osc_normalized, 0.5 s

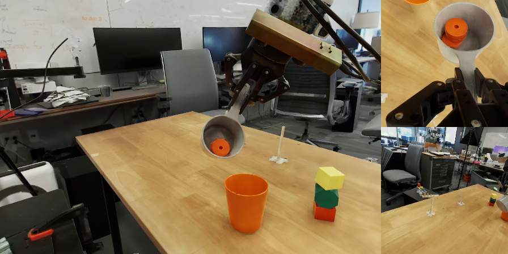R 531 5 204, -18 49 -85, -67 58 47, 20. Camera 194 -352 313, 50 81 -30, 84 -54 -5

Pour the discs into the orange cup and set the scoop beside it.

[0.003, -0.016, -0.001, 0.007, 0.003, 0.016, 0.99]
